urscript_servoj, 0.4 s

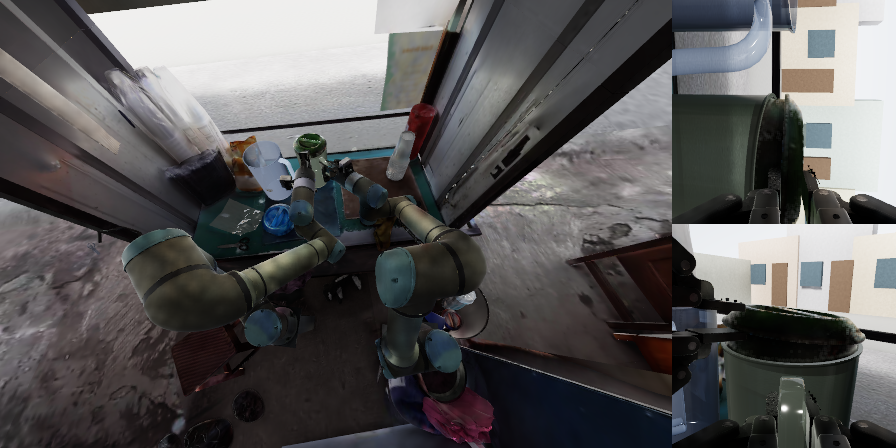R joints 105 -61 100 -207 -57 174, 651 156 1041, 66 74 -17, 75 -67 1, 19. L joints 52 -84 123 -209 -45 83, 635 216 1101, 98 13 -12, 12 2 99, 17. Camera 63 11 1654, 44 9 -89, 10 -99 -5
servoj([1.8270, -1.0709, 1.7461, -3.6193, -0.9935, 3.0313]) # right
rq_move(198) # right
servoj([0.9008, -1.4599, 2.1393, -3.6452, -0.7827, 1.4527]) # left
rq_move(204) # left

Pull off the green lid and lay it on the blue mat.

servoj([1.8254, -1.0651, 1.7502, -3.6129, -0.9926, 3.0310]) # right
rq_move(255) # right
servoj([0.9161, -1.4566, 2.1088, -3.6214, -0.7982, 1.4552]) # left
rq_move(255) # left
